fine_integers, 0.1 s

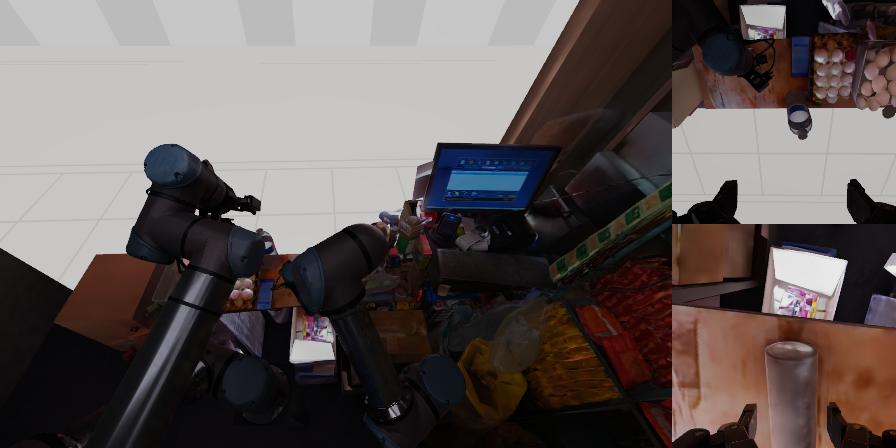R 430 155 65, 32 -4 -95, -17 98 -10, 60. L 380 293 614, 48 -2 -88, 0 100 -2, 87. Camera -118 37 1161, 64 -2 -77, -2 -100 1
43004,15486,6523,-2586,28050,-1055,5985,37987,29287,61424,-74,26441,-261,8734

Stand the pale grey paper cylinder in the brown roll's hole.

41944,15254,6786,-2308,25324,-181,5992,37988,29286,61426,-74,26441,-261,8744
